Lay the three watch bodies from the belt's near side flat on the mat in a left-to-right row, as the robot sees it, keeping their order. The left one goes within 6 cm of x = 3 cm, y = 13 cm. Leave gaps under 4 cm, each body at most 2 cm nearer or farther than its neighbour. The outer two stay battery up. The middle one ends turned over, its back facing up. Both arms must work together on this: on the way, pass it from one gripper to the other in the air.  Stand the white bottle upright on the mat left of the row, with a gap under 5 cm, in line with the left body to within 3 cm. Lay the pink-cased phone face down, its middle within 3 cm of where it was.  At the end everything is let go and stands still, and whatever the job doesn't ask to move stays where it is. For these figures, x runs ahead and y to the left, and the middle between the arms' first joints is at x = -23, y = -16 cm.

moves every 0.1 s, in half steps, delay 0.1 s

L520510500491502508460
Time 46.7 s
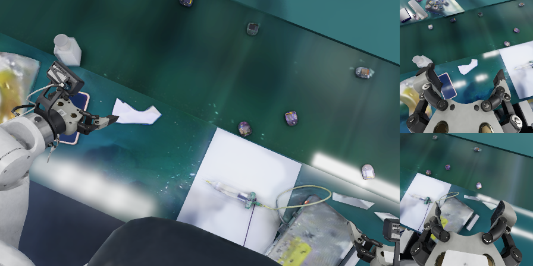C575 R591704252509558581600498490121e537693144 L438698321552557564577500436121e396688208

L540522498481502517460
L574528499472508527460
L592536497465510535468
L607536500462512538480e458476690
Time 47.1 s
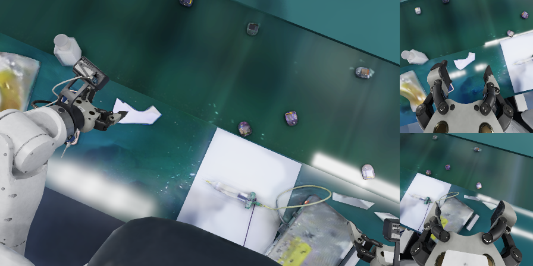C575 R591704252509558581600498490121e537693144 L447705320542575551577500436071e394688222

L611538500460512539491e415402748
L598548499461514545500
L589552503459512550500e533334749
L593556508461510547500e598356708
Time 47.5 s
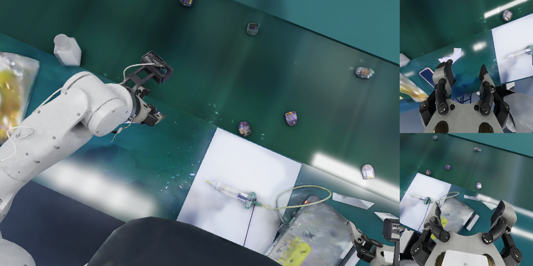C575 R591704252509558581600498490121e537693144 L469713318526594523572497431057e389675263

L602560515467508545500e648384663
L611562520483508531500e656432605
L619552523498508516500e643474550
L616552507506508499500
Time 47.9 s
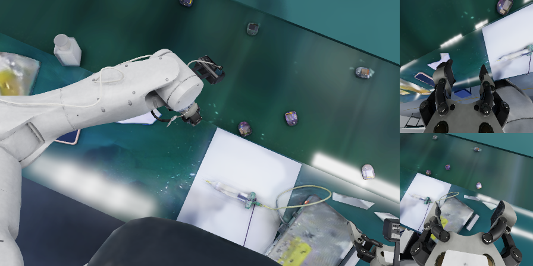C575 R591704252509558581600498490121e537693144 L490725319507600505568499427057e411659289

L613554499511508489500
L611558494510508487500
L610558492510508487500
L599562492509508490500e581516476
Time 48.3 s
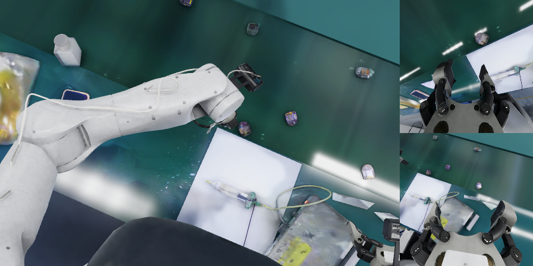C575 R591704252509558581600498490121e537693144 L514736320515598512564500423057e430663288

L584566492508508492500
L542562497505504496500
L510558498
L496536500
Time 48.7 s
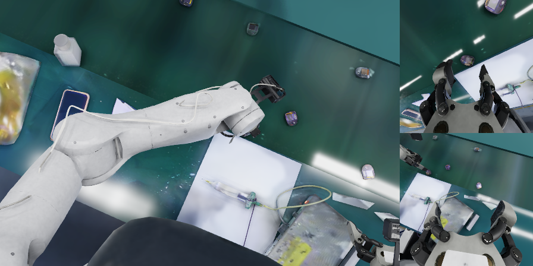C575 R591704252509558581600498490121e537693144 L529748319521596516560500420057e443666283

L498512496
hold
hold
hold
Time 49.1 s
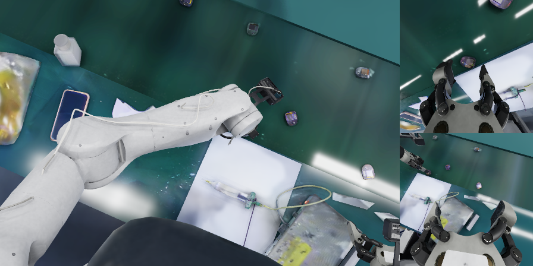C575 R591704252509558581600498490121e537693144 L528751319521597516560500420057e444667282

L500518500500506500500
L503534501500512500500
L498542501499512503500
L500540500499510503500
L500528500
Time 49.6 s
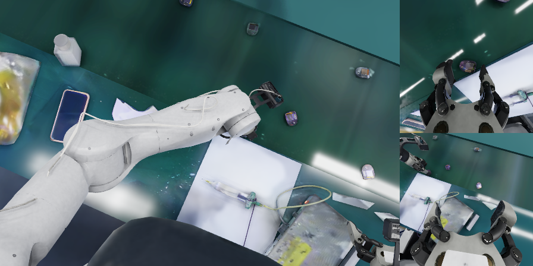C575 R591704252509558581600498490121e537693144 L529757319522597514554500416057e447668280

L497516499
L498506501500500500460
L499502498500500500460
L499502498500500500460
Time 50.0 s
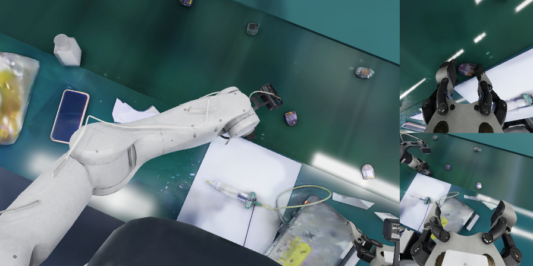C575 R591704252509558581600498490121e537693144 L529760319522597513553500415043e449668279

L498502501500500500460
L496502502500500500460
L498502501500500500460
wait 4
R493510518487498501460 L491474499
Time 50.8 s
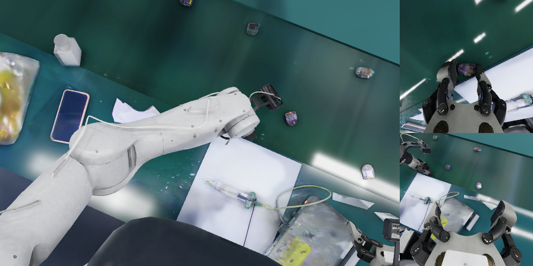C575 R591704252509558581600498490121e539693145 L529760319522597513553500415041e448668279

R485522535474496500460 L485446496
R476528565459490500460 L457430486502512499490
R469534581448488501466e657494602 L431426475501522497490
R469532594443486498478e716438612 L395458469499532498490
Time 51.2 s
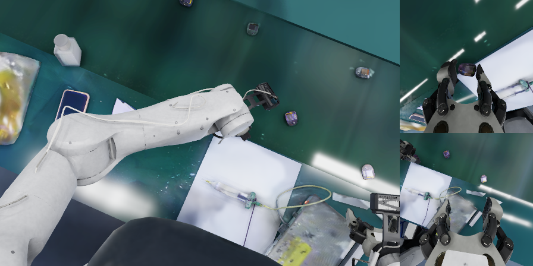C575 R587711259505577564600500493072e553693155 L522750317522597513549500413041e436667284

R474538592437484496490 L380488460499540498490
R487542586436484493500 L367504455501540502490e363494489
R491546591433488492500e621338707 L367502455501540502490e369486480
R489552607449488492500e547382706 L372500455497540499490
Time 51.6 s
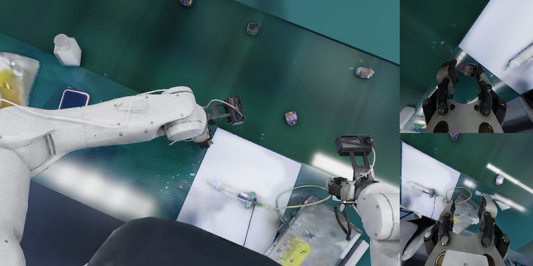C575 R577719276496595531600503504057e586677181 L497747309525597506522500402041e409664285

R491554626464488492500e487422697 L372500459500540500490
R479548639498488494500e461466638 L369502458501540502490
R456546632527486502500 L367502455498540501490
R454556611535486507500 L369500458500540500490
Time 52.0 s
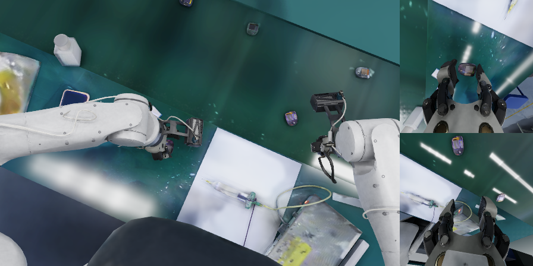C575 R573730301496598519599501513057e587666211 L471747300526597498491500400041e386655280

R454562605538486508500 L369502458501540502490e417446449
R456568591534488507500 L386508462499534503490e436456453
R458572579529488507500 L406512469500526500490
R473570544516494502500 L445530482500516500490
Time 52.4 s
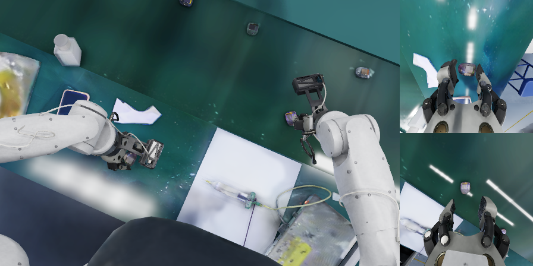C575 R565742323489589545597501523057e578670217 L447748293524597491464500407041e371646272

R487566510 L473548488499506503490
R495540498 L495548493
R496516495 L500542496
L503524497499500498515
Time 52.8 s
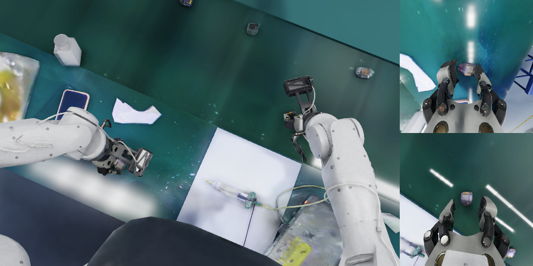C575 R563752326488587548597500524057e572673220 L441757291523597490460500409041e370646270

L503508497499502498515
L502500499500502500513
hold
L504498500
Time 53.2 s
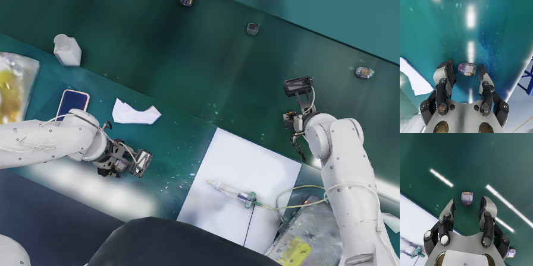C575 R563752326488587548597500524057e572673220 L441759291523597490459500409054e371648270

L506498499
L504498500
hold
hold
